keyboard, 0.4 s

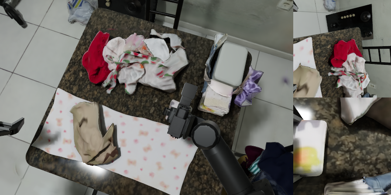R 130 933 210, 12 94 33, 94 0 -34, 80. L -424 736 186, 46 60 65, 82 -2 -57, 107. Camera 959, 0 96 29, 100 0 0

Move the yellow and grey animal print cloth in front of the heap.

R> z27
